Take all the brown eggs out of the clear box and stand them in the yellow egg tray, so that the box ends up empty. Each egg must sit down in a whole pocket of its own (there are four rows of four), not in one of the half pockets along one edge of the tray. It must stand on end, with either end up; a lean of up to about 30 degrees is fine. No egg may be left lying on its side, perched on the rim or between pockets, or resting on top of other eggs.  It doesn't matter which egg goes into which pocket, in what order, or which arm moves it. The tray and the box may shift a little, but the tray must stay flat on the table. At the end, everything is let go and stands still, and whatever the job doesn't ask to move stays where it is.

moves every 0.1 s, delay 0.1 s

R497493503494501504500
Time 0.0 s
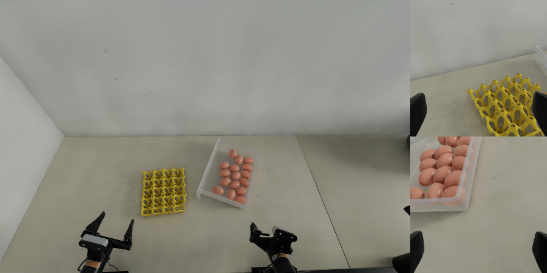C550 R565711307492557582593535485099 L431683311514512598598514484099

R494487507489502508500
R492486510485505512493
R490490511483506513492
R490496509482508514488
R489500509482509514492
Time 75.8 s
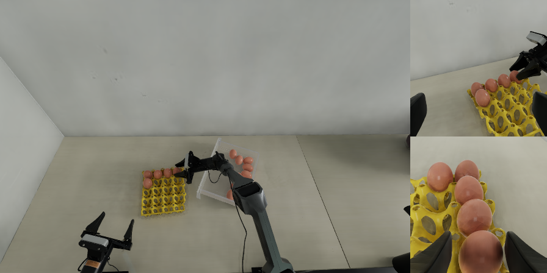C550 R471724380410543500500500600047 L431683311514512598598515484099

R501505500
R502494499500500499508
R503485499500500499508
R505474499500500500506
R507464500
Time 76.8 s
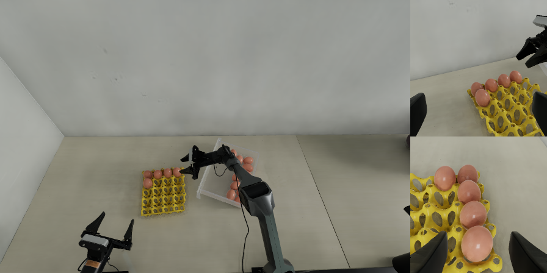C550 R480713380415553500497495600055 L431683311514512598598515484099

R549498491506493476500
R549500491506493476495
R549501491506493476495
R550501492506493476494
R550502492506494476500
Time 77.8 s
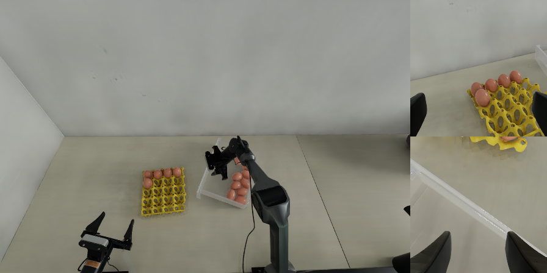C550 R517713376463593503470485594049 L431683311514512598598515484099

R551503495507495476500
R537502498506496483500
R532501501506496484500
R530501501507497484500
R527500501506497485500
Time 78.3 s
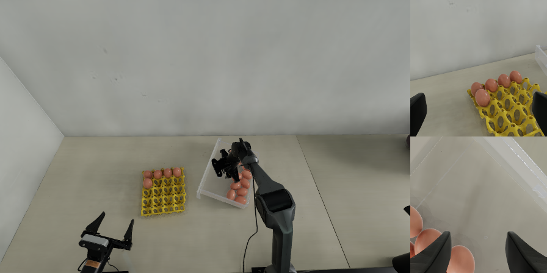C550 R532715373487599507459488591049 L431683311514512598598515484099

R525500501507497485500
R520499501506496485500
R516499501506497487500
R514498502505497488500
R513499503506498488500
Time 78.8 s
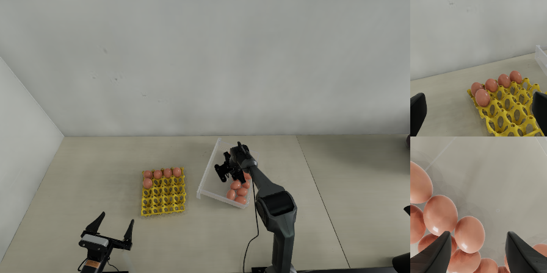C550 R541717373507599514452491587049 L431683311514512598598515484099

R512499503506497486500
R512499503507496485500
R509498503506497489500
R508497503506498490500
R506497504506498490500
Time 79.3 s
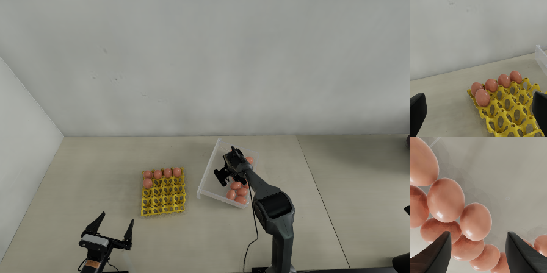C550 R544718373521596519447495584049 L431683311514512598598515484099

R505496504505499492500
R503496504503499495500
R503496503502499498500
R503496502
R502497502
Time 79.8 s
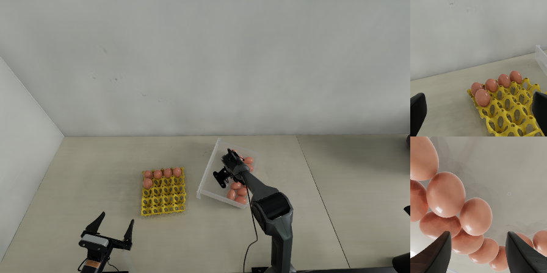C550 R544718373527594523445496583049 L431683311514512598598515484099

R502497502
R502497502
R501497502
R501498501
hold
hold
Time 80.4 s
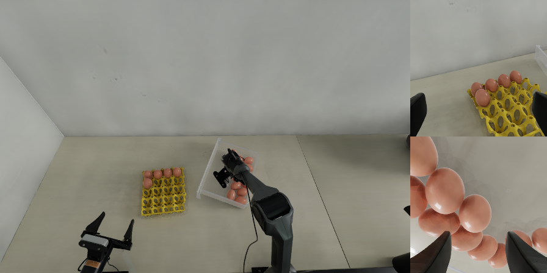C550 R545718374527593524444495583049 L431683311514512598598515484099

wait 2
R503512504499497499500
R506522506498494498500
R506523506498494498500
R507525505498494497500
R506524505498496498500
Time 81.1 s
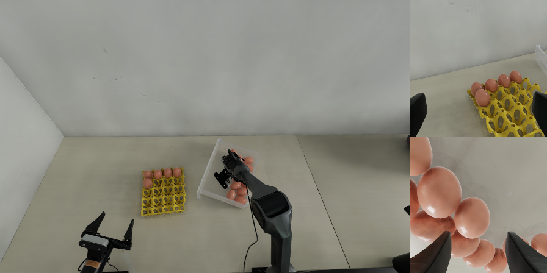C550 R545722375527593525441496580049 L431683311514512598598515484099

R506522505498496498500
R505517503498497499500
R504515502
R504514501
R504514501
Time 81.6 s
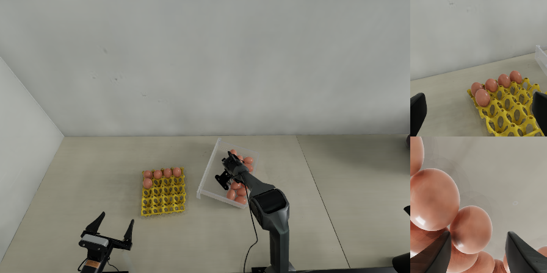C550 R546728377527593526437497578049 L431683311514512598598515484099

R504515501
R503512501
R503511500
R503510500
R503510500
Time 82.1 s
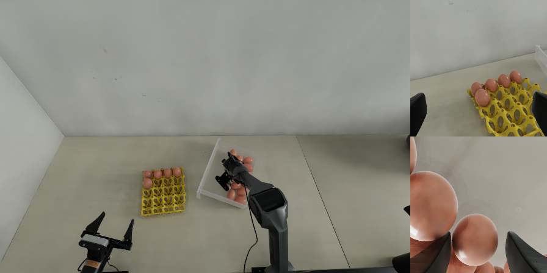C550 R547731378527593526436497577049 L431683311514512598598515484099

R503509499
R503507499
R503506499
R503507499498501499495
R503507499498501499495
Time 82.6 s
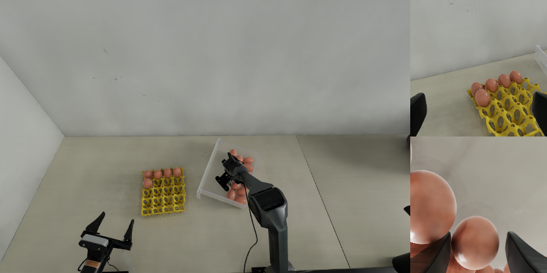C550 R547732378527593526436497577047 L431683311514512598598515484099

R502505499499501499492
R501502500500501500492
R500500500500501500492
R500500500500500500495
R501500500500500500495
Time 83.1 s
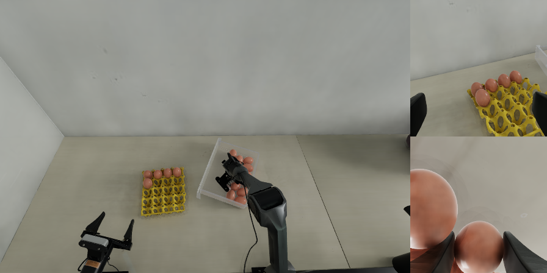C550 R548733378528593525437498577042 L431683311514512598598515484099

R500491500500500500506
R501482499
R501470499
R501459498
R491456497502503504500
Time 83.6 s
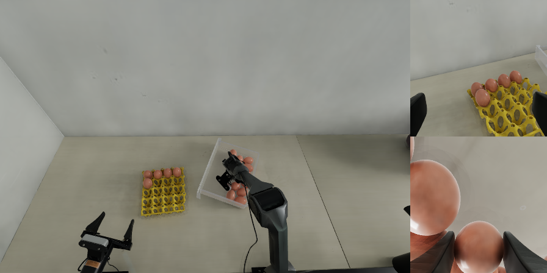C550 R548729377528593524437499578042 L431683311514512598598515484099

R481458496503506508500
R468466494504510513500
R459472493505514517500
R453478493506516519500
R451481493507516520500
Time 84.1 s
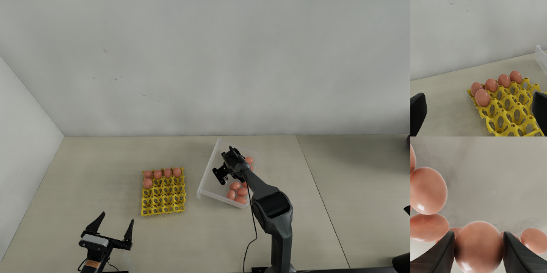C550 R541717376520595525448488584042 L431683311514512598598515484099

R451483494507516520500
R450483494508517521500
R449485495508517521500
R449486495508517521500
R450488495508516521500
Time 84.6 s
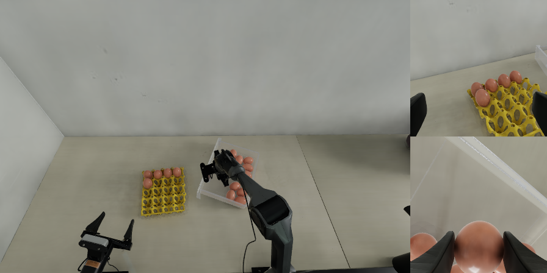C550 R523713373503595530474472592042 L431683311514512598598515484099

R450488494508516521500
R449488495508517522500
R449487495508517522500
R449487495508517522500
R450487495508516521500
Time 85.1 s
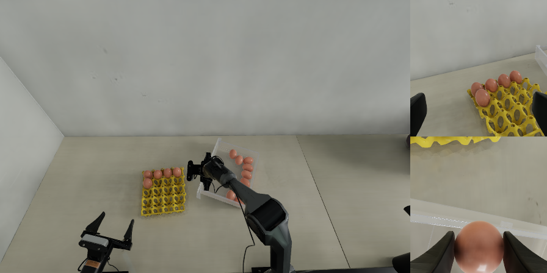C550 R505711371488591539506461592042 L431683311514512598598515484099

R451488496509516521500
R451488496509516521500
R451491496508516521500
R451493496507516520500
R451494495507516520500
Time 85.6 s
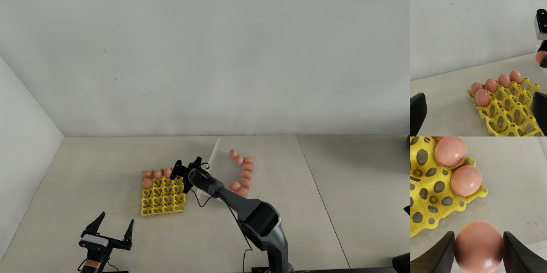C550 R487709368477582552538458582042 L431683311514512598598515484099

R451493496508516521500
R450491496508516521500
R449491496508515522500
R464491497506510515500
R470493497505510513500
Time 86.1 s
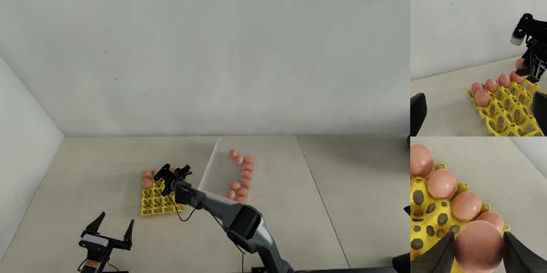C550 R467710366470569566567466566042 L431683311514512598598515484099

R473494497505509511500
R474494498505511512500
R481494498504507508500
R483494497504506508500
R485494498504507508500
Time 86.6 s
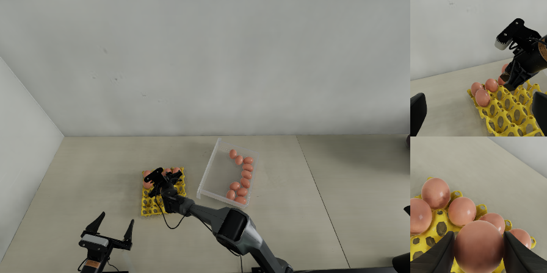C550 R459711365470563572577472557042 L431683311514512598598515484099

R486494499504508509500
R488495499504507508500
R488494498504505507500
R490495498504505507500
R491496498504505507500
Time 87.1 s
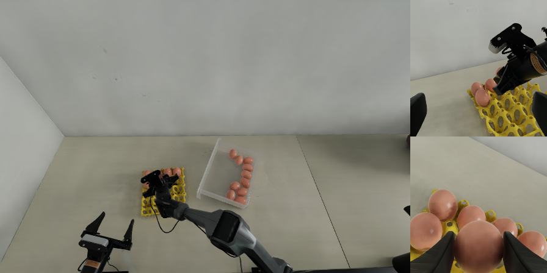C550 R454713365471558576584478549042 L431683311514512598598515484099

R491497498504506507500
R493495499503504504500
R495493499503502502500
R497491499
R498491499
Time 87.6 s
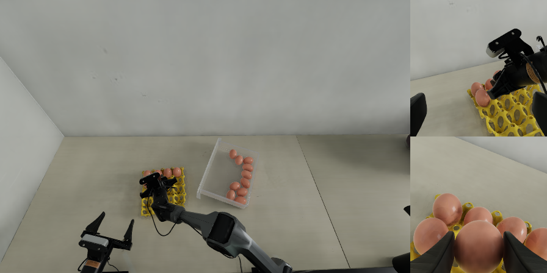C550 R452715364472554579588482544042 L431683311514512598598515484099

R498491499
R498492499
R498493499
R499494499
R500495500
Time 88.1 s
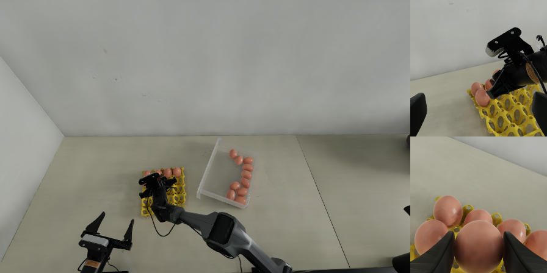C550 R452714364472553580588481544042 L431683311514512598598515484099

R500496500
R500497500
R500497500
hold
hold
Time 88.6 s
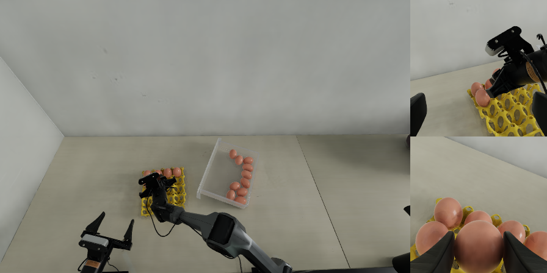C550 R452713364472553580588481543042 L431683311514512598598515484099

hold
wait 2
R498510505499499503500
R496519510498497505500
R495526511497496506500
R496532511496496505500
